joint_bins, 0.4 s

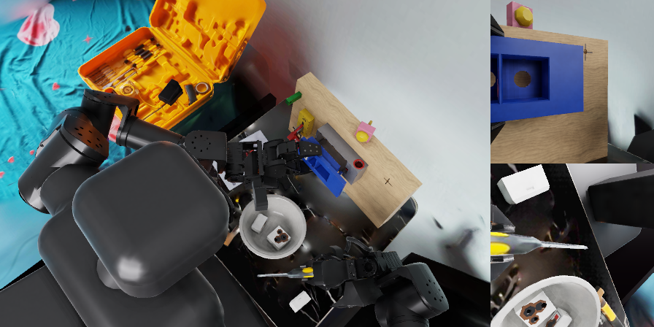R joints -45 -53 77 -92 -4 -32 68, 297 -141 46, -39 50 -77, 57 79 22, 22. L joints -25 48 -67 -112 -44 20 11, 490 34 163, 77 -64 -1, 0 1 -100, 80. Camera 33 -205 1086, 30 34 -89, 75 -66 0

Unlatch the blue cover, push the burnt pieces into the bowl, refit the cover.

130 132 129 136 132 124 125 0 128 128 128 128 128 128 128 95
